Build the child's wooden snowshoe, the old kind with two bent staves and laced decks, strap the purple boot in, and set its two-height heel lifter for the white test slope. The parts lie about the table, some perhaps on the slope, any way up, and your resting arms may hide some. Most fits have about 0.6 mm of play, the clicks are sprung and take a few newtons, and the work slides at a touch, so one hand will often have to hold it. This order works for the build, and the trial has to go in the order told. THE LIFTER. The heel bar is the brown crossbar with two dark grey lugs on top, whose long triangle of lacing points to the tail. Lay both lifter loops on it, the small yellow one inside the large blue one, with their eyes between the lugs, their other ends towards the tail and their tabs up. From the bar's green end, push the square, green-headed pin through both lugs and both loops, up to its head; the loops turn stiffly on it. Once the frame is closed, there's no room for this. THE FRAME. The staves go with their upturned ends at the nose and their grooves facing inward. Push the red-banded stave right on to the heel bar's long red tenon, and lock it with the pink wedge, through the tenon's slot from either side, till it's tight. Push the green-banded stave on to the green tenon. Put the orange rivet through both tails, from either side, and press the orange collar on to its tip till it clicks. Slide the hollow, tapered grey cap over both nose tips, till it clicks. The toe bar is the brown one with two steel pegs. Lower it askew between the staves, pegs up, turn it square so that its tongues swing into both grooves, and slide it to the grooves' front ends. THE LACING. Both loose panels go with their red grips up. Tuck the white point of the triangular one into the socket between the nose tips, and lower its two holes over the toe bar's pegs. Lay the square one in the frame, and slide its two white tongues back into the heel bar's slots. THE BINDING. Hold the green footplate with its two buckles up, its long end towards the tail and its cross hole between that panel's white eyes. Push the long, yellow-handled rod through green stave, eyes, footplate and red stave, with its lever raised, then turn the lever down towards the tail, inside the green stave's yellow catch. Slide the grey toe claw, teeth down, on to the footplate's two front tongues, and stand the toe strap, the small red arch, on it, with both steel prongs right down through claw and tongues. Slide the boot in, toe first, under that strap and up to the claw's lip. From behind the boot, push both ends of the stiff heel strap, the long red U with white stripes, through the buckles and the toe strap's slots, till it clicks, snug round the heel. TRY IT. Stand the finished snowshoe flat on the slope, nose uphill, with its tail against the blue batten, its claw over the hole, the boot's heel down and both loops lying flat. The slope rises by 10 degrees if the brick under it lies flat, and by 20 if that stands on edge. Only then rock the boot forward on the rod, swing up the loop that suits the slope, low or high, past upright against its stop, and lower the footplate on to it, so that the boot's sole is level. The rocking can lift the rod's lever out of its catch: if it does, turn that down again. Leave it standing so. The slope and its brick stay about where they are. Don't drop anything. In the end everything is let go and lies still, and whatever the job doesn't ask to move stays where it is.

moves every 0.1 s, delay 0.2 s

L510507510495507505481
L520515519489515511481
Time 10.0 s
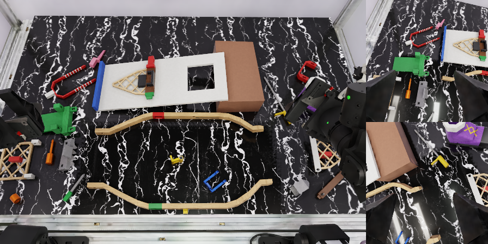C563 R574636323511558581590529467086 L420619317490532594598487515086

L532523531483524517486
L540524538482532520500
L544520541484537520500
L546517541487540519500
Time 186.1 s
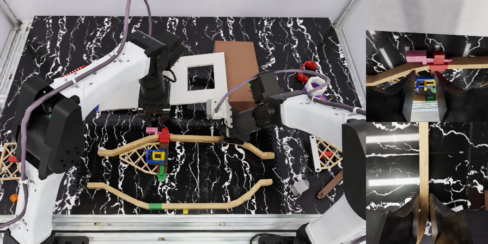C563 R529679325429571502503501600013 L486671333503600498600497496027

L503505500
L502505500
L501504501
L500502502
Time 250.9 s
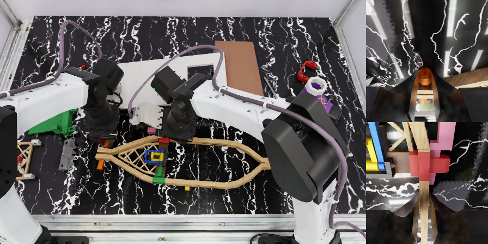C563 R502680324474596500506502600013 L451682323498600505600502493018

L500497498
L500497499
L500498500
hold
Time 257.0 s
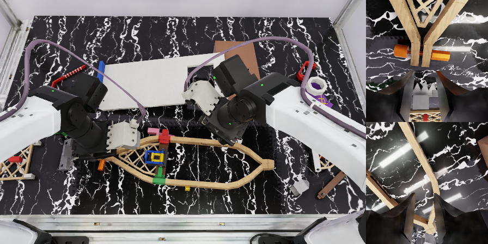C563 R529661320471594520552498586026 L447674311521598497500497400031

L512497501502505494500
L511497501501504494500
L510497500501503495500
L507497499501501497500
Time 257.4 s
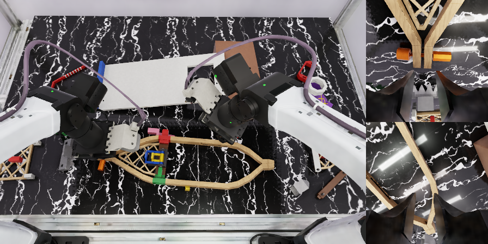C563 R528660320471593520552498585026 L448673312522597498495499400031

L505498500
L503499499
hold
hold
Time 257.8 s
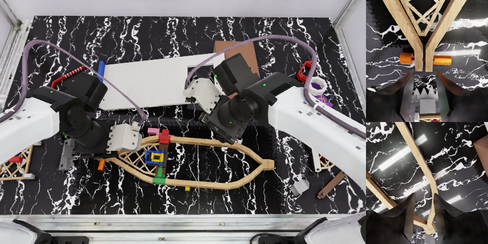C563 R529660320471593520552498585026 L450672312526596499493500400031

hold
hold
hold
hold
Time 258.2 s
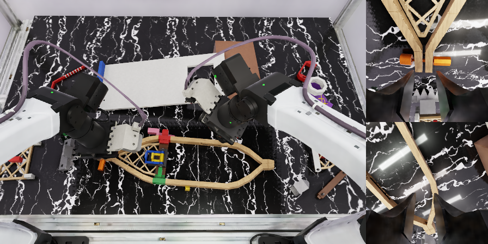C563 R529661320471594520552498585026 L450673312526596498493500400031

hold
hold
hold
hold
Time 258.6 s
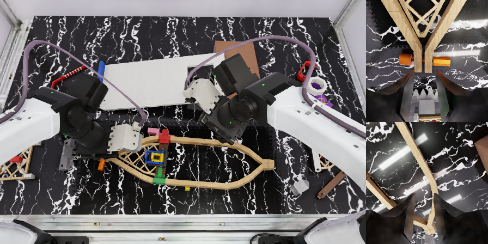C563 R529661320471594519552498585026 L450673312526596498494500400031

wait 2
L499506501500501501540
L500511501500502502540
L500514501500502503540
L501515502500502503516
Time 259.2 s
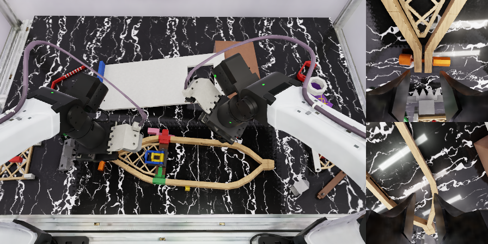C563 R528661320471594520552498585026 L450673312526596498494500400069

L500515502500501503511
L500512503
L500512502
L500512503
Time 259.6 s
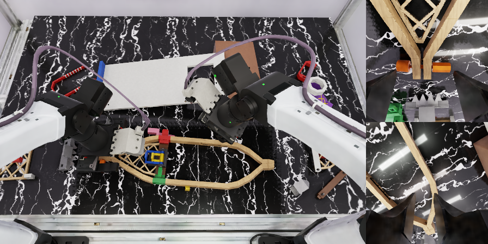C563 R528661320471594520552498585026 L451677311525597498492500400085

L500512502
L499511501
L499508500
L499505501
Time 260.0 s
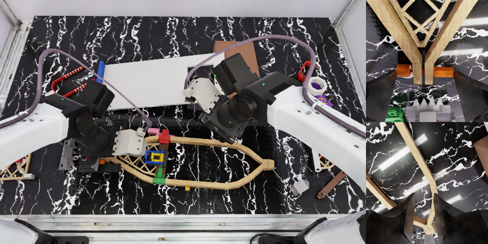C563 R528661320471594520552498585026 L452679312525597498492500400085

L498504501
L498504501
L498504500
L498503500
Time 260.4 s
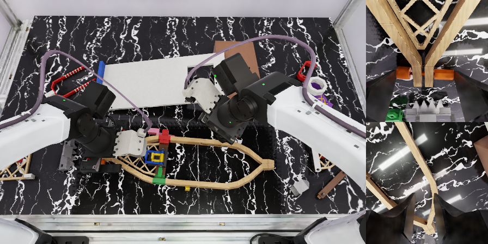C563 R528661320471594520552498585026 L452679312525597499492501400085

L498502500
hold
hold
hold
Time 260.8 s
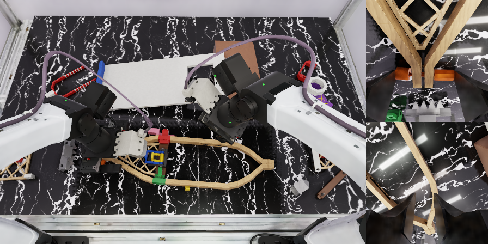C563 R528661320471594520552498585026 L451680312523597498492500400085

L500500500500500499470
L500500500500500499470
L500500500500500499478
L500500500499500499485
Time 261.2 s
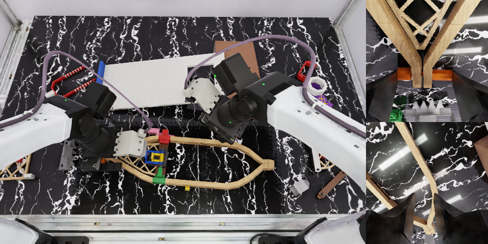C563 R528661320471594520552498585026 L451680312523597498492500400071

L500500500500500500485
L500500500500500500485
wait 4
R511500494497511500519
R521500489494522500519
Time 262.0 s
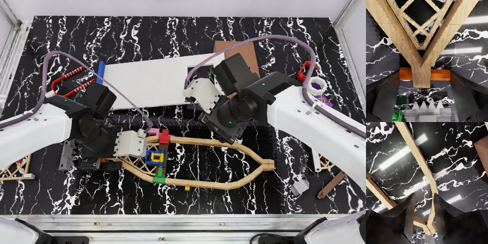C563 R528661320471594520552498585026 L451680312523597498492500400071

R533501482490535500514
R542501475488543500500
R548503469487548499500
R549505466486550498500
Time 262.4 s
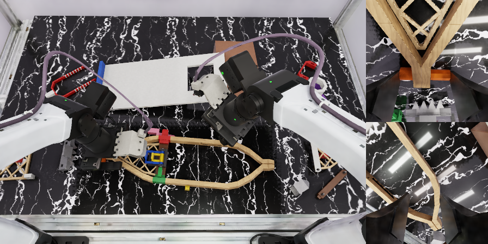C563 R534660319473594520571505570045 L451680312523597498492500400071

R549507465485551498500
R548508465485552498500
R548509465485552497500
R547508464486552497500
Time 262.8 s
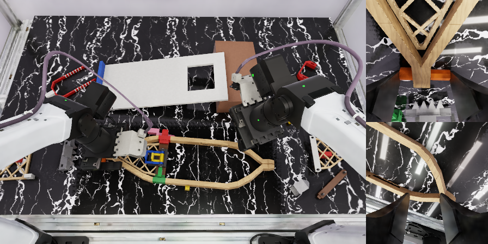C563 R547659312481596520595513528045 L451680312523597498492500400071

R546510464486551497500
R546512463486551497500
R546516463486550497500
R545519462486550497500
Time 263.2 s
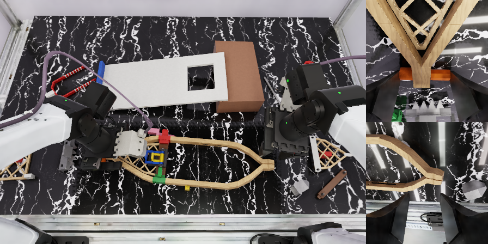C563 R561659306489598517596514477045 L451680312523597498492500400071

R543522462486549497500
R541523463486547498500
R534522467487540498500
R528520471489533498500
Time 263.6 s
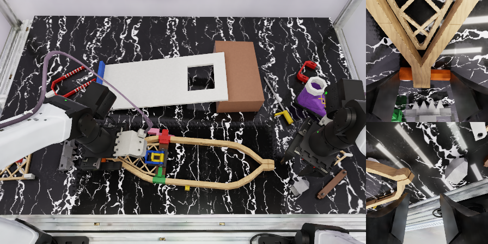C563 R575663299495599510572511432045 L451680312523597498492500400071

R515515477491520498500
R507511482493511498500
R502509485494504497500
R501509485494502497500
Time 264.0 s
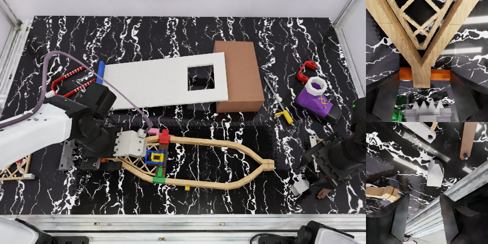C563 R581666295496600506551507414045 L451680312523597498492500400071

R501509485495502497500
R501509485495501497500
R501507487495501498500
R501503493497500498500
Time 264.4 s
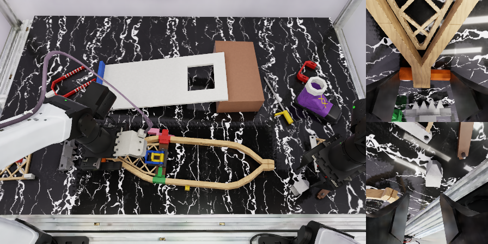C563 R581667294497600504550505413045 L451680312523597498492500400071

R501501496
R500501497
R499501498
hold
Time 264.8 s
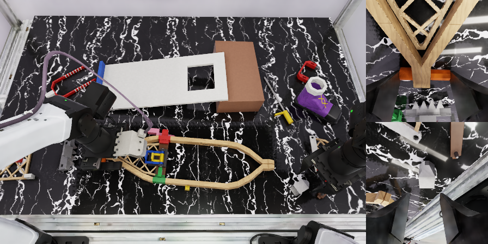C563 R582668292499600502549502413045 L451680312523597498492500400071

hold
hold
R499508500500501501500
R499514499
R499518500501502501500
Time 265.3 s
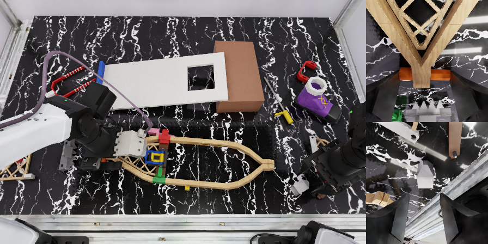C563 R582668291499600501549501413045 L451680312523597498492500400071

R501517504
R502514509503501500500
R502512510504501500500
R502512509503501500500
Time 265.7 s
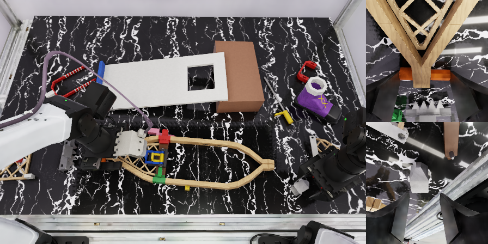C563 R581673289498600499548500413045 L451680312523597498492500400071

R501510507
R501509507
R501510507
R501509507
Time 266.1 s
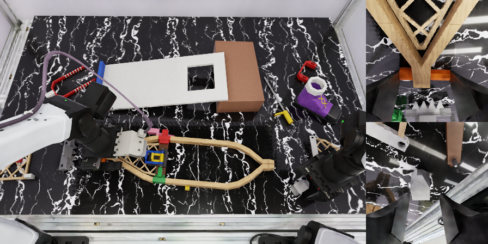C563 R581675289499600500548500412045 L451680312523597498492500400071

R501507506
R501504507
R501502506
R501502506
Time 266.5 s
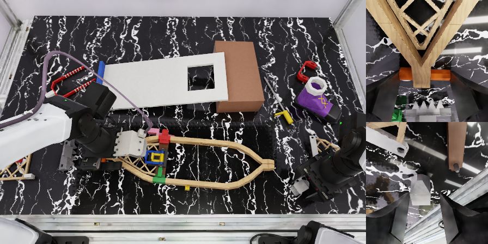C563 R581677290499600500548501412045 L451680312523597498492500400071

R501502505
R500502504
R500501503
R499500503
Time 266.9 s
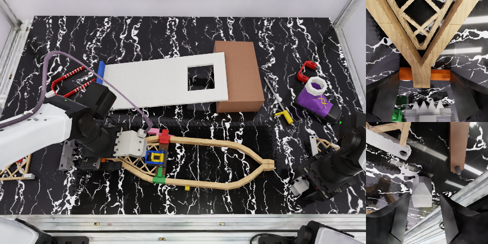C563 R582678290499600500548501412045 L451680312523597498492500400071

hold
hold
hold
hold
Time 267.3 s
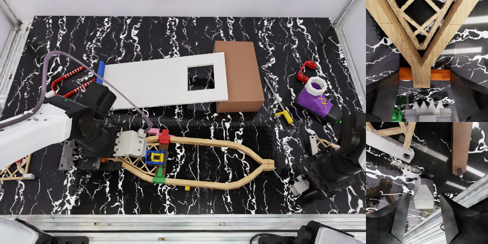C563 R582678291499600501548502412045 L451680312523597498492500400071

hold
R500499499500500501470
R500499499500500500470
R500499499500500500479
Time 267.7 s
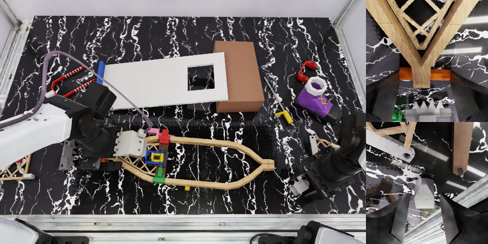C563 R582678291499600501548502412037 L451680312523597498492500400071

R501500500500500500488
R501500500500500500488
R501500500500500500488
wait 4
R501488501
R501477502
R504463519
R507452537
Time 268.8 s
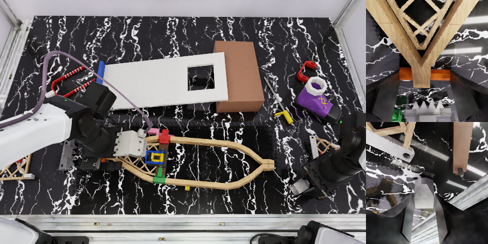C563 R581677290498600500547501412028 L451680312523597498492500400071

R500452556508499502490
R488459562511498505490
R465473559519496511490
R450481559525495515490
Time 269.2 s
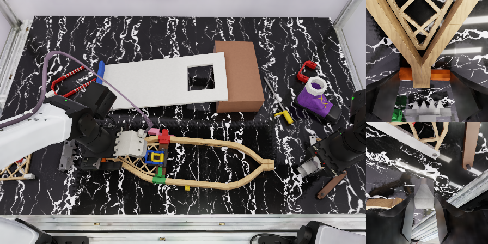C563 R584665305498600507548507412028 L451680312523597498492500400071

R440487562531493520490
R437488568535492522490
R438495562536489525490
R440498558536487527490
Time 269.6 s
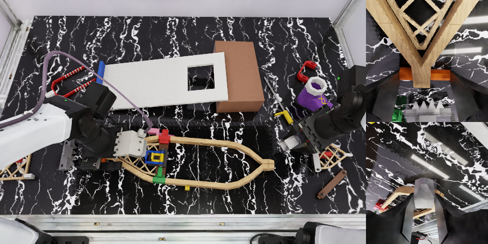C563 R569663320482595526551532420028 L451680312523597498492500400071

R447512542535484528490
R452521528535482527490
R464519519530485521490
R475510520526488514490
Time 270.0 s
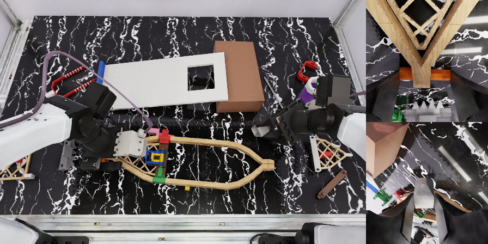C563 R555672328458579544547561436028 L451680312523597498492500400071

R485495525523492508490
R491499518516495503490
R494498510511497501490
R495498506507498500490
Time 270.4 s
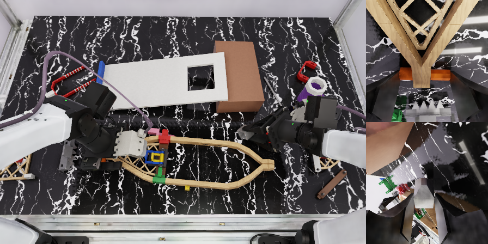C563 R550677332445565552542576450028 L451680312523597498492500400071

R496498504505498500490
R496498503504498500490
R496498503504498500490
R496498502503498500490
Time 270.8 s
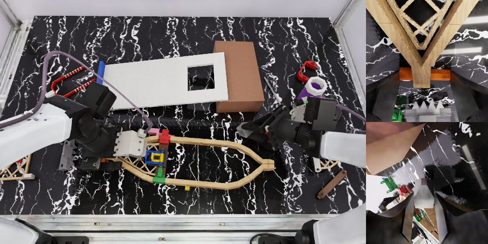C563 R550677333444563554542578453028 L451680312523597498492500400071

R496498502503498500490
R497498501
R497498501
R498498500
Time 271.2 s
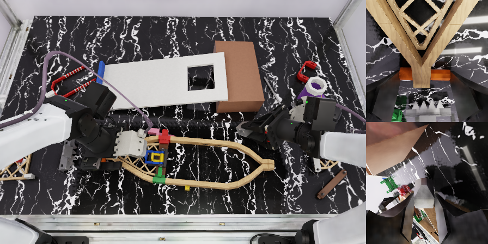C563 R549677333444562555543578455028 L451680312523597498492500400071

R499498501
hold
hold
hold
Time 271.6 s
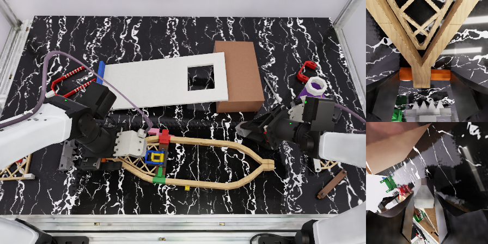C563 R549677333444562555543579456028 L451680312523597498492500400071

R500499500500500500522
R500499500500500500522
R500499500500500500519
hold
hold
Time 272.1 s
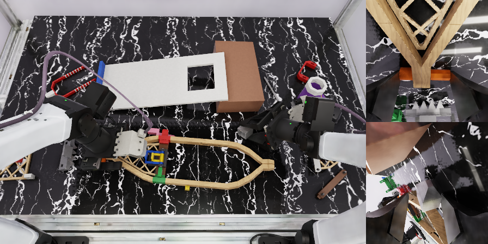C563 R549677333444562555543579456048 L451680312523597498492500400071

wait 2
R503496497
R506493494
R512487489
R516481484
R517481483503492491500
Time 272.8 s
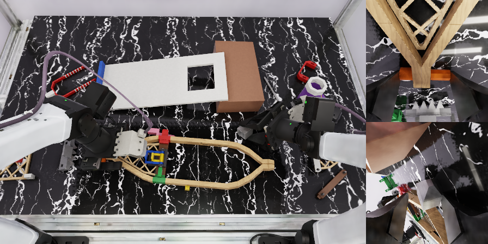C563 R549675332443562555544579457049 L451680312523597498492500400071

R512484483505482483500
R505490487508472475500
R503491495510467470500
R501495497512464468500
